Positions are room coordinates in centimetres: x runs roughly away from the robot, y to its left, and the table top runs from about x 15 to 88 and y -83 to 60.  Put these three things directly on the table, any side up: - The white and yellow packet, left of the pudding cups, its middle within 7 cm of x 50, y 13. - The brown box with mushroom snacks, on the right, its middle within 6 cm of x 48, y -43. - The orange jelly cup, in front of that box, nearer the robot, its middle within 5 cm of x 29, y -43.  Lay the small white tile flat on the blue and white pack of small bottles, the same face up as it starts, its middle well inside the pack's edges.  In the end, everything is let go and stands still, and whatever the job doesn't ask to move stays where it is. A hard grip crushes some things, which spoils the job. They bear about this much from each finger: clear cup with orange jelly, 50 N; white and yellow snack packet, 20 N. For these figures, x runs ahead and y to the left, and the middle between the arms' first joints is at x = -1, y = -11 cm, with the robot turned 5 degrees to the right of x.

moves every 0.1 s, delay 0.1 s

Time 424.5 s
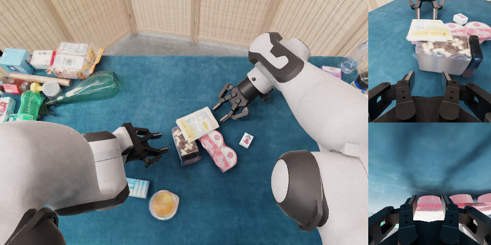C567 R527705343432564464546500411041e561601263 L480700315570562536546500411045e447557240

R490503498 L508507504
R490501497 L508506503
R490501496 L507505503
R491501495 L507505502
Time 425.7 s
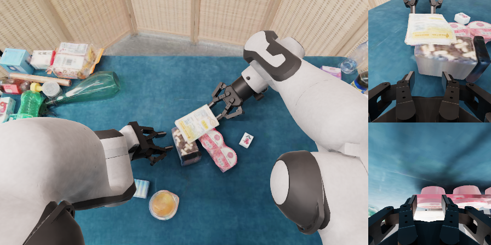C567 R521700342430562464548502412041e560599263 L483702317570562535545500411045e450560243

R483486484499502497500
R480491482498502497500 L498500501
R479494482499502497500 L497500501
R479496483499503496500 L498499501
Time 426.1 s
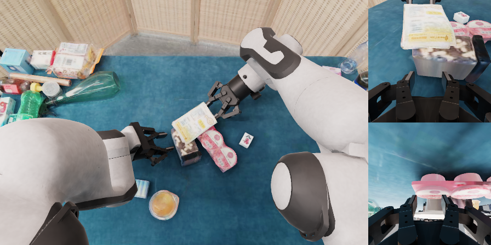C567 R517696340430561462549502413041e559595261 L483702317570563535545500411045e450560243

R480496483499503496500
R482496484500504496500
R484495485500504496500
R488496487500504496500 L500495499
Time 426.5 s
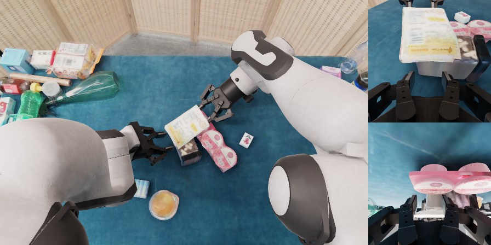C567 R510695336430560462549502413041e556591260 L483702317569563535545500411045e450560243

R491497489500503496500 L500492499
R495499491500503495500 L499486499
R498501493500504495500 L499480499
R499500494500504496500 L498474498
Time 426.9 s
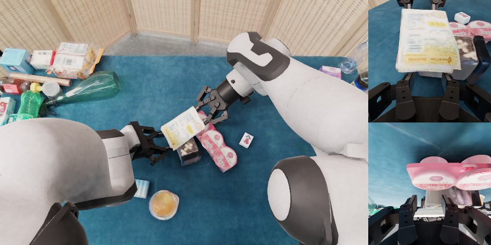C567 R508694335430560462549502413041e555589259 L483702317569562536545501411045e450559242

R498498495499504496500 L497471496
R496493494499503496500 L495469492
R495488493500503496500 L494469489
R493484491500503496500 L493470487
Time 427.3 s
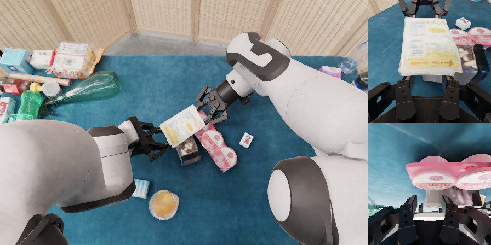C567 R507694335430561462549502413041e555588259 L483696319569562537546502411045e448557239

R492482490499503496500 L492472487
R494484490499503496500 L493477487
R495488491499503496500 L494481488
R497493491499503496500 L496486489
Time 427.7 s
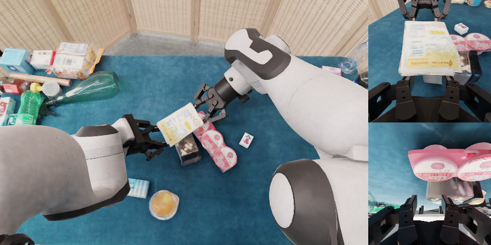C567 R505689334430561462549502413041e555585257 L481690318569562537546502411045e444553235

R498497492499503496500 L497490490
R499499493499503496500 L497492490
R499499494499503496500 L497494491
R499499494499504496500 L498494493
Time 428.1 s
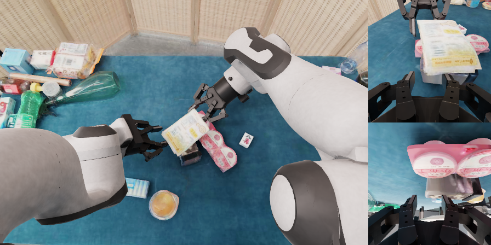C567 R505688333430561462549502413041e554584256 L481689317569562536546501411045e442552233

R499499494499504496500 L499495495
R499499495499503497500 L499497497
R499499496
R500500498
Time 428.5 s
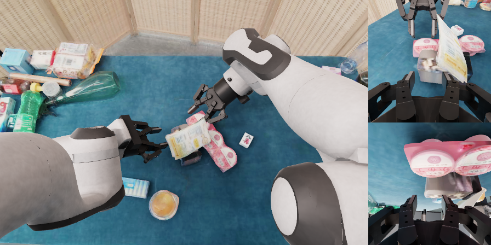C567 R505688332431562463547500412041e554582255 L480687315569563535545500411045e441551231

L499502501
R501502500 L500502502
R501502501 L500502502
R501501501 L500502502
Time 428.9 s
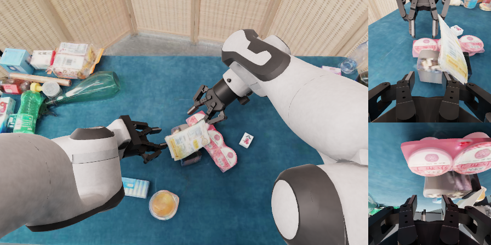C567 R505688332431563464546499411041e554581255 L480687315569563535545500411045e441551231

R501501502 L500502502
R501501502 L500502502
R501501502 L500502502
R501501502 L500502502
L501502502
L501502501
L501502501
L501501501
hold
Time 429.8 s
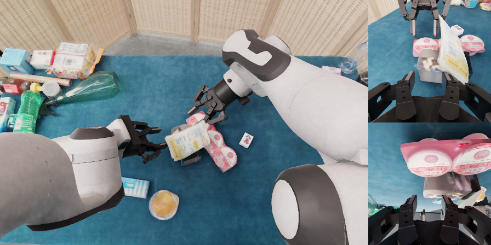C567 R505688332431563464546499411041e554581255 L480687315569563535546500411045e441551231

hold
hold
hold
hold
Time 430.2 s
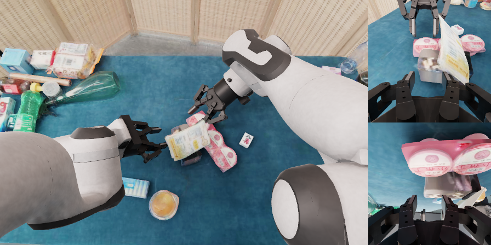C567 R505688332431563464546500411041e554581255 L480687315569563535545500411045e441551231

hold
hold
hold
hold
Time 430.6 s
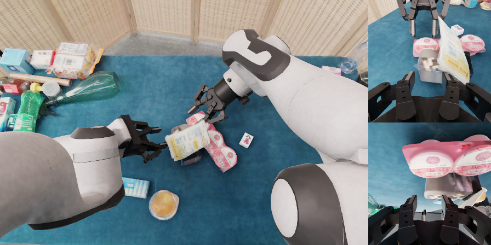C567 R505688332431563464546500411041e554582255 L480687315569563535545500411045e441551231

R500499498
R500499499 L500500500
R500500499 L499501501
R499501501 L498503502
R499503503 L498505503
R499505505 L497508504
R498507506 L497510505
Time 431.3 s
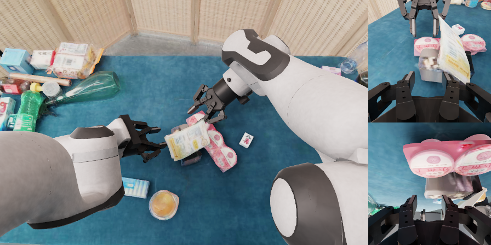C567 R505688333431563464546500411041e554582255 L479688316569563536546500411045e441551232

R499508507 L497512505
R499508508 L498512506
R499509508 L498513506
R500509508 L498513506
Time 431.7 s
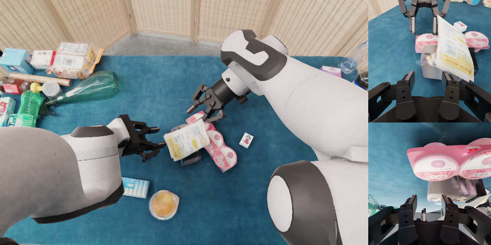C567 R504690334431562464546500411041e554585257 L478691317569564535546499411045e442553234

R500509507 L498513505
R501510507 L498513505
R501510506 L499513505
R502510506 L499513505
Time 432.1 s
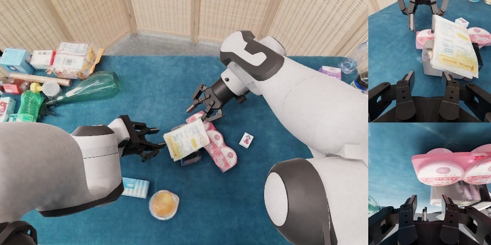C567 R504693336430562464546500411041e554587258 L478694317569564534546498411045e444555237

R502509505 L500513506
R503509505 L500512506
R503506503 L501509506503499499500
R504505503 L501508505503499499500
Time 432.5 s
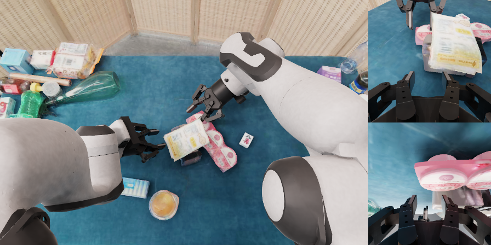C567 R504696337430562464546500411041e554590260 L477697318569564533545498411045e446556240

R505505502 L501508505503499499500
R505504502 L501507505503499499500
R505504502 L501507505504499499500
R505504502 L501507505504499499500
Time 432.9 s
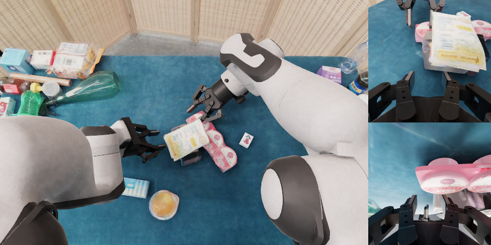C567 R504697338430562464546500411041e554591260 L477700318569565533545497411045e447558241

R505503501 L501506505504499499500
R505502501 L500504505504499499500
R505502500 L500502505504499500500
R504501500 L500501505503499499500
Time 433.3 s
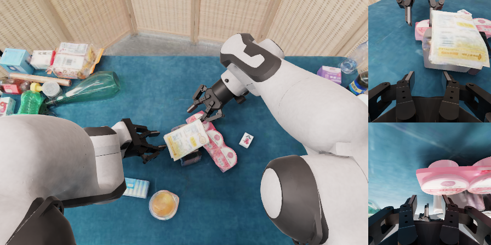C567 R504697338430562464546500411041e554592260 L477701318569565533545497411045e447559243

R504501500 L501500505503499499500
R504501500 L501500505503499499500
R503501500 L501500503503499500500
R502501500 L500501502
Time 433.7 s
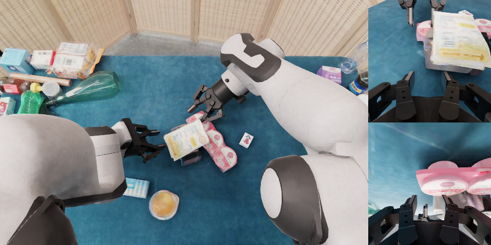C567 R505697338431562464546500411041e554592260 L477701319569564534546499411045e447559243

hold
hold
hold
hold
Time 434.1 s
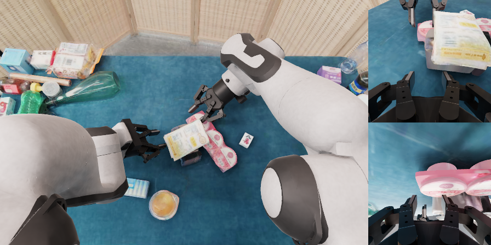C567 R505698338431563464547500412041e554592260 L477701319569563536546500411045e448559243

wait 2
R501499498500501500500 L501500498500501500500
R504499496500502500500 L503500497500502500500
R509498491500505500500 L506500494500504500500
R514498485500507500500 L509501490500506500500
R516497477500508500500 L512502484499507500500
R517495471502508500500 L514502480499508500500
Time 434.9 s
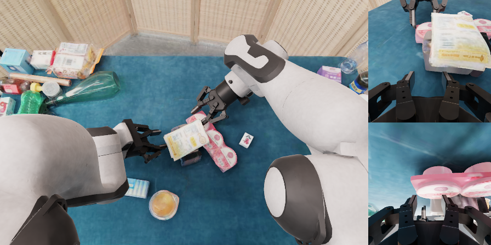C567 R508698337430562464545498411041e555591260 L479701318570562535544501410045e448559243

R514494466502506500500 L514502475498506501500
R512495462503505499500 L514501472498505501500
R507495464503504499500 L513500473499504501500
R503495468503504499500 L512498477
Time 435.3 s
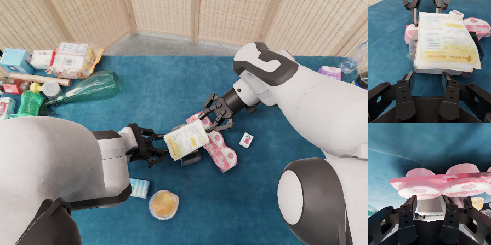C567 R513698329429561466542498409041e558585257 L483703314571563531540500408045e449559243

R498495476503504499500 L508494483
R496495483503504499500 L506492488
R496494489504503499500 L503487491
R496494493504503499500 L501484492
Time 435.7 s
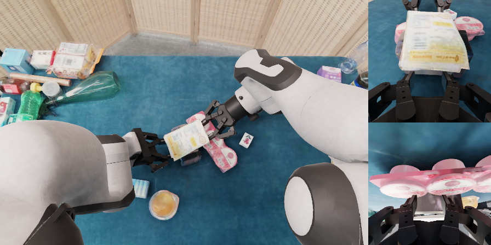C567 R513698323429561466541497409041e558580254 L485703311572563530538500408045e449559242

R496493495504503499500 L500481492
R497493496504503499500 L499478491
R497492496503503499500 L498476491
R496491496503503499500 L496475490498500502500
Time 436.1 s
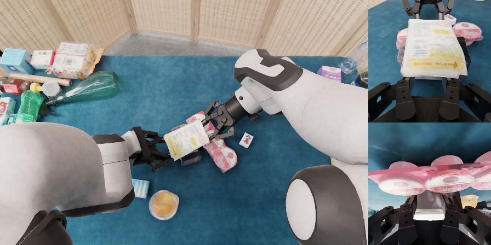C567 R513696323429562466541498409041e558579253 L486700311573561531539501408045e448557240

R494488495503503500500 L495474488497500502500
R493485494503503500500 L493473487497500502500
R491481493502503500500 L491473487497500502500
R490479492502503499500 L490473487496500502500
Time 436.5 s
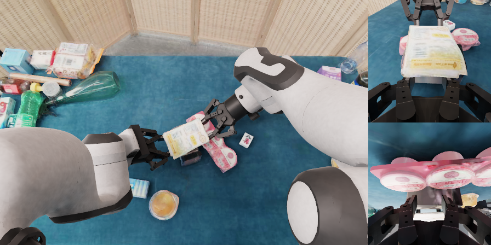C567 R512694323429562467542499409041e557578252 L486694311573561532539502408045e445554236

R490480491502504499500 L489476487496500502500
R491481491501504499500 L490479487496500502500
R493486491500504499500 L492485488497499502500
R494491492500504499500 L494489489497499502500
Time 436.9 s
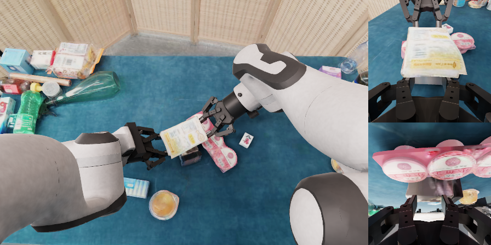C567 R511690323429562467542500409041e557575250 L484689310573561531538502408045e441551232

R495494493500504499500 L494493490497500502500
R496496493500504499500 L495495491496500502500
R496496494500504499500 L495496492496500502500
R496496494500504499500 L495495492496500502500
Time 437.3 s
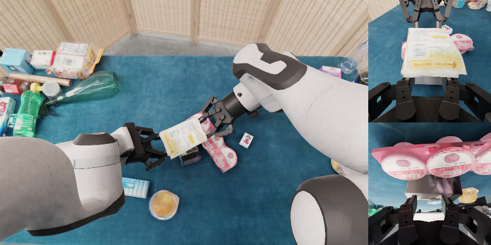C567 R510689322429562467542500409041e556574249 L484688310573561531538502408045e440551230

R497496495500504499500 L496495493
R498498496500503499500 L498495495
R499499498 L500497496
L501499498
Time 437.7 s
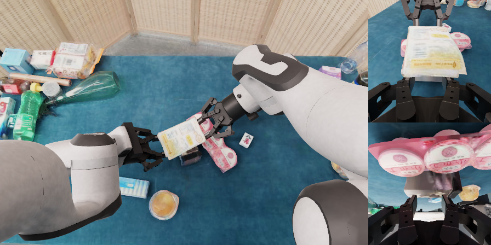C567 R509688321428562469539500408041e556572248 L482687308572563530538500408045e439550229

L502501499
R500502502 L501502500
R500502502 L501502501
R500502502 L500502501
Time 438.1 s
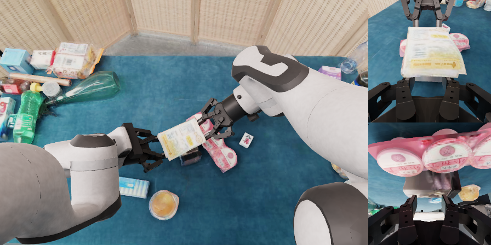C567 R509688320428563470539500408041e556571247 L482687307572563529538499408045e438549228

R500502502 L500502501
R500502502 L500502501
R500502502 L500502501
R500502502 L500502501
R500502502 L500502501
R497500502 L497502502
R494499502 L494502502
R486495503501501500500 L486501504501501500500
R479493503501502499500 L479500505501502500500
R470490503501503499500 L469500507500503499500
R463487502500504499500 L463499508500504498500
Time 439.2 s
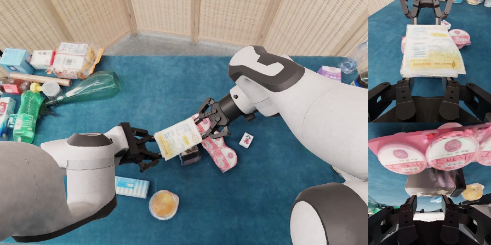C567 R506688321428563471537500407041e554571247 L478687308571565528537500407045e438549228

R459487501500504499500 L459498509500504497500
R458488500500505499500 L458499510500504497500
R459492499501505499500 L458500510500504497500
R459495498501505499500 L459501510500504497500
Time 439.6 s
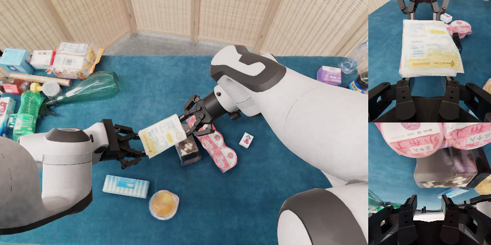C567 R493686323427563474533500406041e550571247 L465687310571566525533501406045e434549230

R460497496500505499500 L459502511500505496500
R460498496500505499500 L459502511500505496500
R459499497500505499500 L458503511500506496500
R458500498500505499500 L457504511500506497500
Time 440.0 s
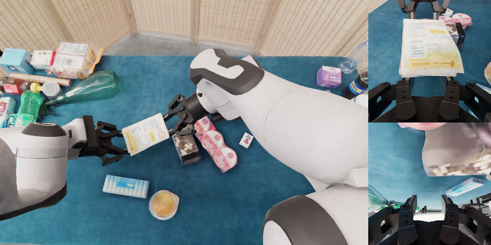C567 R480685324426563478528500404041e546571247 L452688312572565522529500404045e431551233

R458501499500505500500 L457504511500506497500
R458503499500505500500 L457504511501506497500
R458504500500505500500 L457504511501506497500
R458504502500505500500 L457504511502506497500
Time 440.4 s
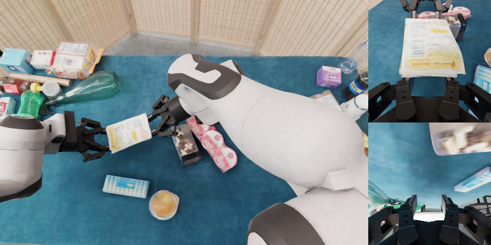C567 R467686324425563482523500403041e542571247 L439689314573566518525499403045e429553239

R459505504500504500500 L458506510502506497500
R460506506500503500500 L460509510502506498500
R464510507501503498500 L465513508502506499500
R468514508501502497500 L469516507501505500500
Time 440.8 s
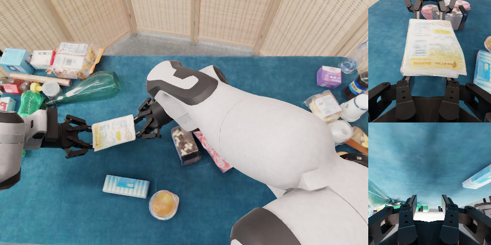C567 R456688323425564485519499402041e537573247 L426690317573566515522498402045e427557245

R474518508502501496500 L475520506501504501500
R478520508502501495500 L480521504501504501500
R485522507502500493500 L486521503501504501500
R490523506502499491500 L490520503502503501500
